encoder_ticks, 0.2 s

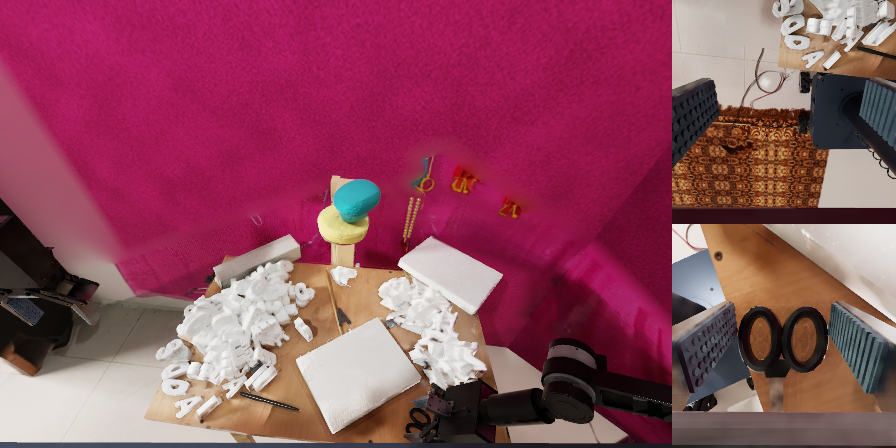R joints -48 23 -115 57 34 -11, 322 -176 52, 18 42 -89, 91 -42 -1, 63. L joints -20 6 -112 80 -106 151, 375 425 376, 1 -2 -100, 0 -100 2, 84. Torso joints 270. Base. Camera 107 0 838, 73 0 -68, 0 -100 1
1503,2309,740,2697,2430,1923,63,1825,2119,779,2956,837,3764,84,270,0,0,2048

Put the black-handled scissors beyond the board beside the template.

1536,2353,771,2711,2449,1949,59,1825,2119,779,2956,837,3764,84,270,0,0,2048
